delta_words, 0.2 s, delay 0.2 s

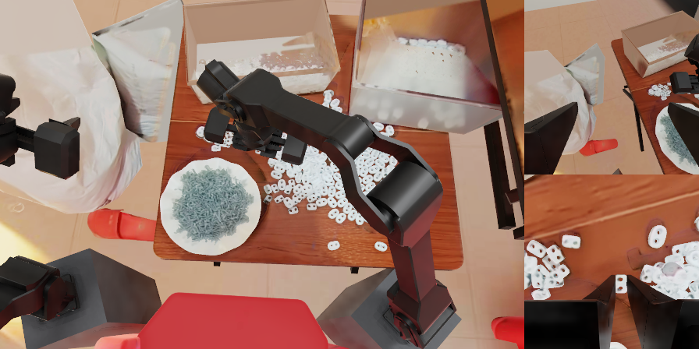R -1 750 340, 6 98 16, 96 -1 -29, 8. L -289 494 271, 22 65 72, 95 3 -31, 86. Camera 774, 1 94 35, 100 -1 0

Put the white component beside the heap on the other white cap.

R right 1 up 28 near 1 tipaway 0 close 4 L right 0
